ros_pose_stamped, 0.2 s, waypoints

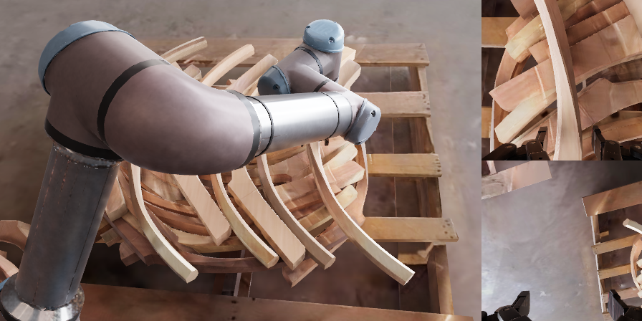R 372 -362 642, 47 0 -88, -2 100 -2, 87. L 687 172 229, 0 0 -100, -36 93 0, 53. Camera 6 13 1077, 53 28 -80, 39 -92 -7
right_pose: {position: {x: 0.3718, y: -0.3618, z: 0.6418}, orientation: {x: -0.013, y: 0.970, z: -0.005, w: 0.242}}
right_gripper: {position: 0.0871}
left_pose: {position: {x: 0.6868, y: 0.1719, z: 0.2291}, orientation: {x: 0.183, y: -0.983, z: 0.001, w: 0.002}}
left_gripper: {position: 0.0528}

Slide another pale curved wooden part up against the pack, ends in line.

left_pose: {position: {x: 0.6868, y: 0.1719, z: 0.2061}, orientation: {x: 0.183, y: -0.983, z: 0.001, w: 0.002}}
left_gripper: {position: 0.0522}
